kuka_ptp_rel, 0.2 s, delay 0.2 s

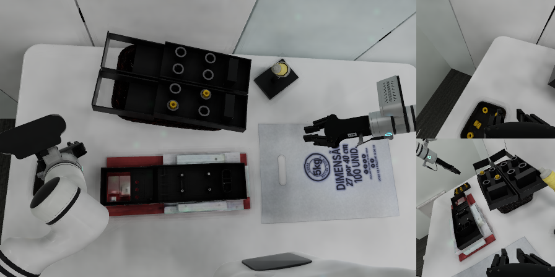R joints 33 110 -51 -56 -126 -109 106, 319 -149 136, 0 77 -64, 87 -32 -38, 16. L joints 1 -70 -67 -124 -27 80 113, 284 423 141, 39 29 -87, 43 -90 -11, 24. Camera 148 208 858, 22 -14 -97, -4 -99 14

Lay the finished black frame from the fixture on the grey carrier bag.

R: PTP_REL {A1 -0.36, A2 1.91, A3 -7.84, A4 -4.00, A5 1.76, A6 2.74, A7 2.17}
R: GRIP(15.6)
L: PTP_REL {A1 -1.77, A2 2.39, A3 -0.56, A4 3.99, A5 -9.68, A6 -1.52, A7 6.22}
L: GRIP(23.6)
